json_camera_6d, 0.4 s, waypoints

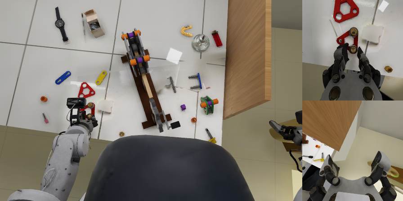R 478 55 831, -21 -64 74, 96 -27 4, 121. L -265 72 1010, -1 -32 95, 100 -4 0, 25. Camera 1030, 0 -21 -98
{"right": {"position": [0.478, 0.055, 0.831], "rotation": [-0.169, -0.718, -0.675, 0.962, -0.268, 0.044], "gripper": 0.121}, "left": {"position": [-0.265, 0.072, 1.010], "rotation": [-0.041, -0.947, -0.320, 0.999, -0.043, -0.003], "gripper": 0.025}}

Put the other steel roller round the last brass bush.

{"right": {"position": [0.478, 0.055, 0.831], "rotation": [-0.169, -0.718, -0.675, 0.962, -0.268, 0.044], "gripper": 0.121}, "left": {"position": [-0.265, 0.073, 1.013], "rotation": [-0.041, -0.947, -0.317, 0.999, -0.042, -0.004], "gripper": 0.000}}
